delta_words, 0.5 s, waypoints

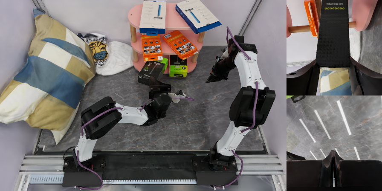R 298 770 540, -29 92 27, 85 38 -38, 0. L 22 780 540, 4 12 99, -2 99 -12, 49. Camera 944, -3 86 51, 100 3 0

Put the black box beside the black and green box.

R tipaway 0 L right 5 down 54 away 114 tipnear 1 close 15
